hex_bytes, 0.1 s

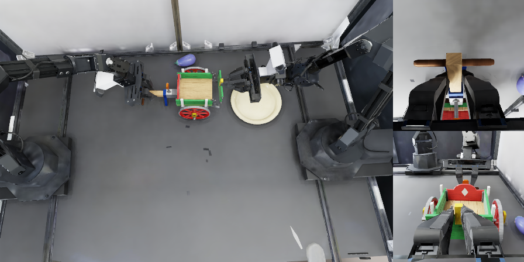R 81 668 375, -100 0 -8, -8 0 100, 9. L -153 756 378, 46 89 -1, 1 0 100, 15. Camera 810, -1 95 31, 100 1 0

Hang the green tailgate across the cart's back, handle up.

800806820800800800FFF800800800800800800FFF
